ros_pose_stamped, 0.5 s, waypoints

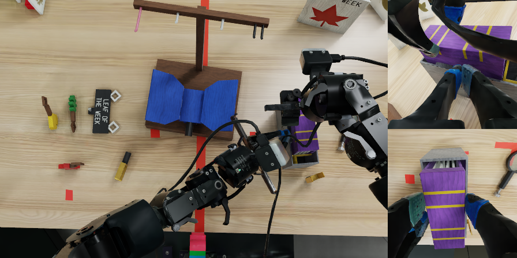R 322 -199 118, 13 -2 -99, 3 -100 2, 41. L 284 -170 100, 55 -80 -25, -83 -49 -25, 0. Camera 132 7 822, 22 0 -98, 1 -100 0
right_pose: {position: {x: 0.3217, y: -0.1993, z: 0.1177}, orientation: {x: 0.998, y: 0.018, z: 0.065, w: 0.011}}
right_gripper: {position: 0.0409}
left_pose: {position: {x: 0.2837, y: -0.1700, z: 0.0996}, orientation: {x: 0.647, y: -0.456, z: 0.573, w: 0.211}}
left_gripper: {position: 0.0000}

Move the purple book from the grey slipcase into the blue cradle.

right_pose: {position: {x: 0.3242, y: -0.1969, z: 0.1655}, orientation: {x: 0.997, y: 0.020, z: 0.074, w: 0.007}}
right_gripper: {position: 0.0000}
left_pose: {position: {x: 0.2830, y: -0.1700, z: 0.0996}, orientation: {x: 0.652, y: -0.457, z: 0.567, w: 0.211}}
